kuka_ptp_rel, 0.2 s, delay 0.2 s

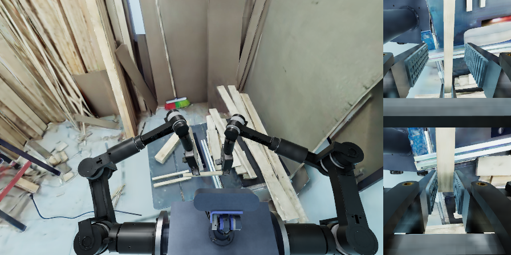R joints 9 83 -70 98 94 -30, 373 -75 218, -1 0 -100, 100 6 -1, 19. L joints -18 70 -81 69 -90 23, 360 69 276, 0 -17 -98, 100 7 -1, 48. Camera -127 66 1237, 62 3 -78, 1 -100 -3

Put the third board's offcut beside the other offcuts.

R: GRIP(6.5)
L: PTP_REL {A1 2.60, A2 -0.69, A3 -1.08, A4 2.29, A5 1.26, A6 -0.07}
L: GRIP(47.1)
